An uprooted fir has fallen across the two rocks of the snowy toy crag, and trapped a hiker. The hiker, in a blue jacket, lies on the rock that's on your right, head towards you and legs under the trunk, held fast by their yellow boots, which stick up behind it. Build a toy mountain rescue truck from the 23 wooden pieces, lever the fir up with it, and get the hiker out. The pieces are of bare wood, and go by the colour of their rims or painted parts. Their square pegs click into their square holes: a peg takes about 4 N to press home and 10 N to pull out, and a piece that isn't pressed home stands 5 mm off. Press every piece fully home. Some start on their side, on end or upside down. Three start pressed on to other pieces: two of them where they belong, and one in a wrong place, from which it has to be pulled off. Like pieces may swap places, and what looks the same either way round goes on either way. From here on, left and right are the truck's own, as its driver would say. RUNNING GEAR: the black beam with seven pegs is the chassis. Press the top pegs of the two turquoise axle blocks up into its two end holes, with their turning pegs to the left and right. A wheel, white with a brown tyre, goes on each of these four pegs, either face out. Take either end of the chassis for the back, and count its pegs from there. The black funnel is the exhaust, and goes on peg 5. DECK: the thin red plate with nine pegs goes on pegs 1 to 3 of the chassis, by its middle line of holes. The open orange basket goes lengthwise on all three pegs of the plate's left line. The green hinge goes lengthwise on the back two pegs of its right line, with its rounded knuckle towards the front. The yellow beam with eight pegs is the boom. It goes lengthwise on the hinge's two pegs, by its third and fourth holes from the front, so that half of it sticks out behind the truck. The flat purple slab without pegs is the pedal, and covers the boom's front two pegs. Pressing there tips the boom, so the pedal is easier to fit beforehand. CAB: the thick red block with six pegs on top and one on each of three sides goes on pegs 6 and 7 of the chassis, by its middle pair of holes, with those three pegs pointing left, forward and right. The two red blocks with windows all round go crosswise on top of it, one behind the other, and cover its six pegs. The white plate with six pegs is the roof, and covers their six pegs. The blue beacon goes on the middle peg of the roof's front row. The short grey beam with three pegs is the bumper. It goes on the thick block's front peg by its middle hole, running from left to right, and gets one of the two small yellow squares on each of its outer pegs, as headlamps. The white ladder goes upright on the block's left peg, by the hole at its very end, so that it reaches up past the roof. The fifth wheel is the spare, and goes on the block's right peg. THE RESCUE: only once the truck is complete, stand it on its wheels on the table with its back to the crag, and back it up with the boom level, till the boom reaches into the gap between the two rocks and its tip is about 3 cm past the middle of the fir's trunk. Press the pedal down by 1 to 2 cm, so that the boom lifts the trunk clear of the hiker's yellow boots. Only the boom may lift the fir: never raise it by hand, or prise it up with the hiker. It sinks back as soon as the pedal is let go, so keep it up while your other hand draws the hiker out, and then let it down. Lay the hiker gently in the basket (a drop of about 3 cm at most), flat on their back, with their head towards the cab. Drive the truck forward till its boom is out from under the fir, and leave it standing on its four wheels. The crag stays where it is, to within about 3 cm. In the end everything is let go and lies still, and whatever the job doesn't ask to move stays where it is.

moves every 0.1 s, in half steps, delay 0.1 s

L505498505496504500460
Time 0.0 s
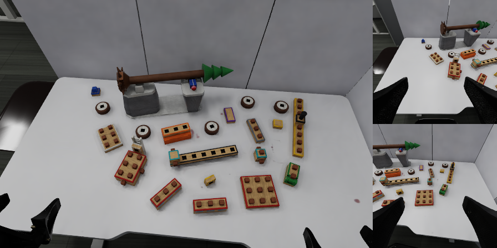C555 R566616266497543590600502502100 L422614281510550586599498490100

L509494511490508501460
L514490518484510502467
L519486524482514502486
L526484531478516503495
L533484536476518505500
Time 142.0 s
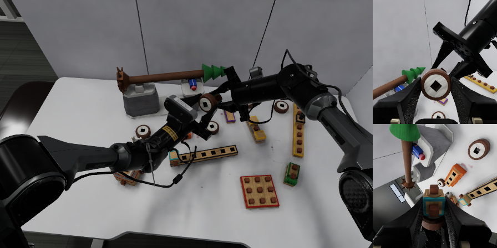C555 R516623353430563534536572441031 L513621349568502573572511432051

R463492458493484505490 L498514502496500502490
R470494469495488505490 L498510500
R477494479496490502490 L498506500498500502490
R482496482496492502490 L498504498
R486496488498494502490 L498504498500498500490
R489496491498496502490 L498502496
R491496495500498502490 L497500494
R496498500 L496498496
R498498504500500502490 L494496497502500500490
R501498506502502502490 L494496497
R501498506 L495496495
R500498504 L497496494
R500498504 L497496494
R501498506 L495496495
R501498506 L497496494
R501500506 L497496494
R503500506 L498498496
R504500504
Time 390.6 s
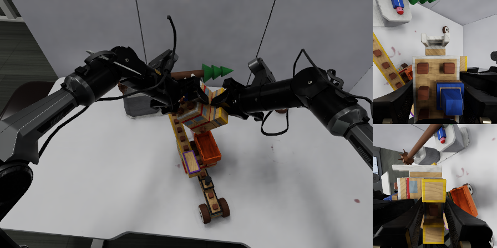C555 R518613339432564535565575489038 L504614340568571515573433488063

hold
R496504498
R496504498
R509492493 L504500498
R525478487 L504498498
R547464486
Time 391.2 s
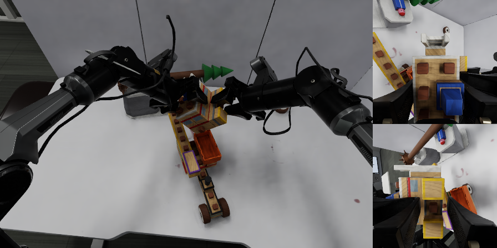C555 R519612339432564535565575489045 L504614341568572516573433488063

R565452490504500498500
R558460493
R558486513507502493500 L502498500
R560510531509504489500
R566522545512506486500
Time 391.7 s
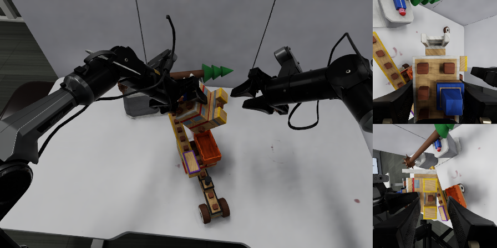C555 R531605338434565537566574490045 L504614340568572515574433489063

R565538553514504482500 L504494502500500496490
R563548559514502480500 L504490504
R562552561516502480500 L507488505499498494490
R562554561516502478526 L507482507499496492490
R561556559515500476526 L509476511499494488490
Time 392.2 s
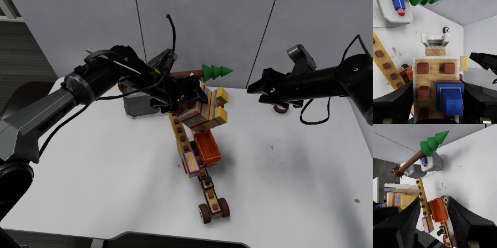C555 R543612348442568545574567495051 L504613341568571515573433489063

R561554559515498476513 L510472513500494486490
R563556555515496474500 L510468517500494484490
R563558553515496474500 L511464521500492484490
R562560551515496474500 L509462523502492484490
R564560549515496472500 L509464521502490484490
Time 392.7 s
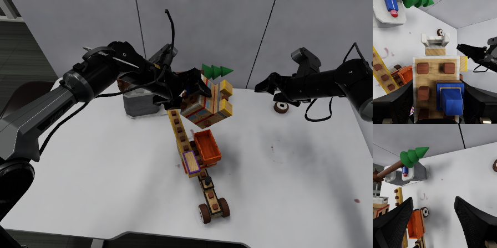C555 R555622358452572550584554502070 L507609342573566516568427492063

R566562549515494472500 L507466521500490484490
R566560547513494470500 L506466519500492486490
R566562545513494470500 L504470518501492488490
R565564541511492471500 L504476516503494490490
R565564539511492471500 L504480514501494490490
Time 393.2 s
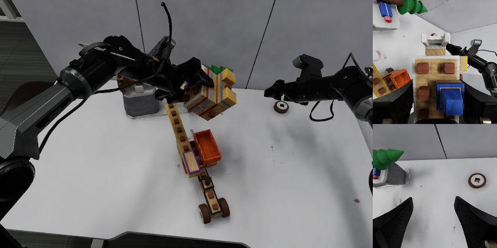C555 R567634366463576554592537510070 L508604344577561519563422495063

R567566536511492471500 L501484512501496492490
R567566534511490471500 L499486512503496494490
R567566534509490471500 L499488510504496496490
R564568533506490469500 L499490510
R562566531507492471500 L499490508
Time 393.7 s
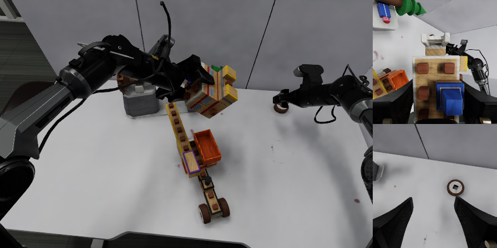C555 R581648373475579557597517519070 L508603345578559519561421496063

R556562528507492473500 L499490508
R543550521506494479500 L499492506
R527542523504496485500 L498494504
R515538522503496492500 L500494502
R509534523501498494500
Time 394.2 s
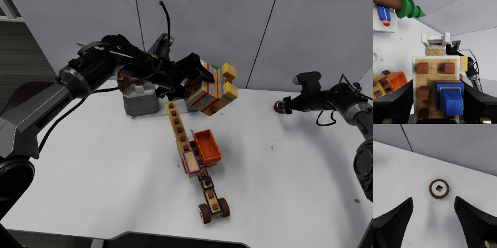C555 R588657376482580558597505524070 L508602346579558521560420496063

R506532519
R506526515502498496500
R504524514
R502524514
R502524516502500496500
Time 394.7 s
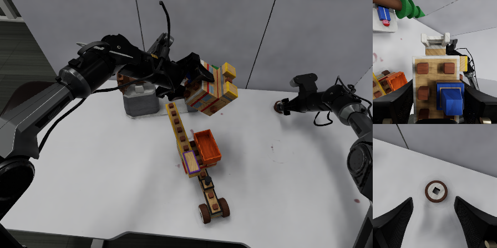C555 R589661379483580557597503525070 L508602346579558521560420496063

R502522514
R503516510
R501512508
R499510506
R498508504
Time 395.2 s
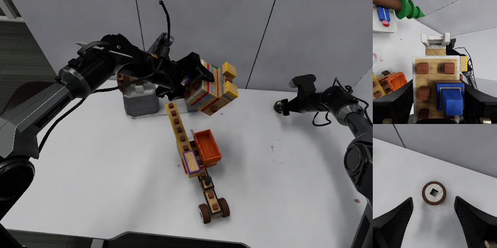C555 R590663381483580558597502525070 L508602346579558521560420496063

R498510504
R498510504
R498508502
R498506502
hold
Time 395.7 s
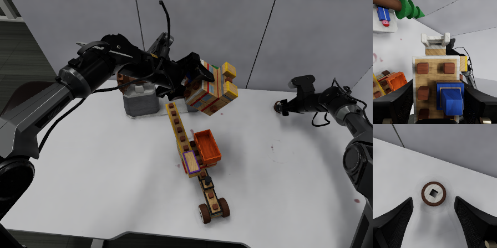C555 R589664381484580558597501525070 L508602346579558521560420496063

hold
hold
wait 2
R497510508500500500495
R496518517500498500495
R496524519
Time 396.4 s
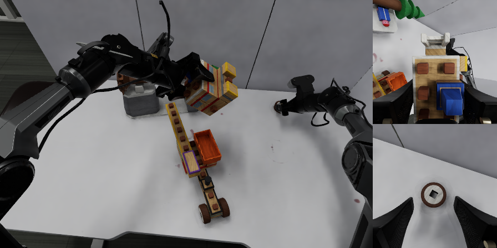C555 R589665382484580558597501525066 L508602346579558521560420496063

R495522513
R495518509
R495514507
R495514509
R495512507
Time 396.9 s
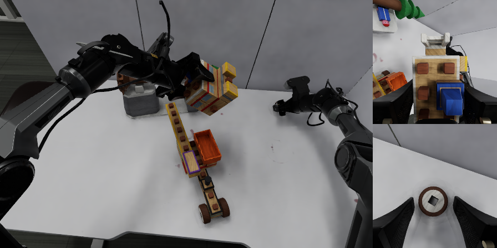C555 R589669385484580558597500526066 L508602346579558521560420496063

R497512506
R496510504
R498508502
R498506500
R498504498
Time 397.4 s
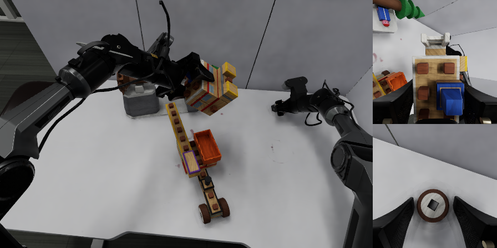C555 R588671387484580558597500526066 L508602346579558521560420496063

R498502498
hold
hold
R498500498498500500460
R498502498500500500460
R498502498500500500460
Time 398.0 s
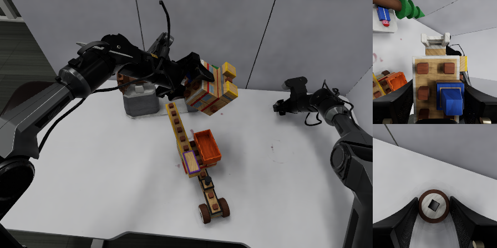C555 R588671387484580558597500526051 L508602346579558521560420496063

R498502498500500500460
R498502498500500500460
hold
hold
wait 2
R500476500
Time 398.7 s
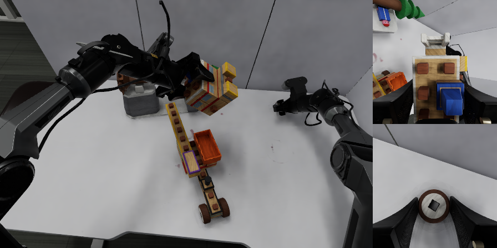C555 R588671387485580558597500526051 L508602346579558521560420496063

R500452500
R488424483504496496490
R476394471509494489490
R463384446514490480490
R456390431515488476490
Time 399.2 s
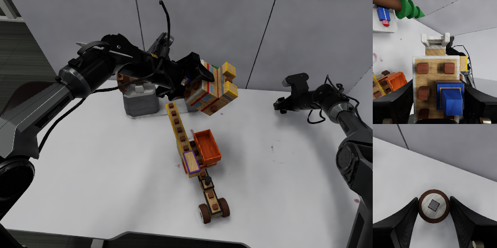C555 R585662382485580557596498528051 L508602346579558521560420496063

R461414426515488476490
R469434429516488478490
R476446434516490480490
R489460459512494484490
R489460459512492486490
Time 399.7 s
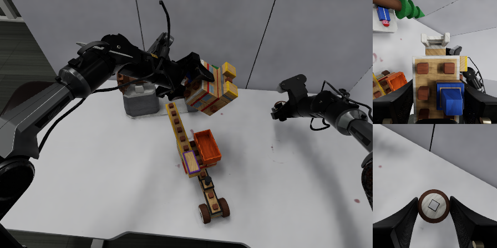C555 R576649366490578562592484535051 L508602346579558521560420496063

R486460447512490484490
R480458434514488482490
R485464455512492486490
R485464457514490486490
R482464450516488484490
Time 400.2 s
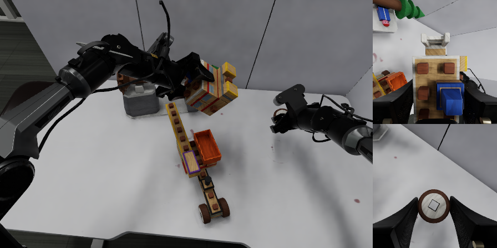C555 R572644354492575565588474540051 L508602346579558521560420496063

R476460436518486482490
R483466456516490486490
R483464458518488486490
R478462450520484484490
R473460443522482481490
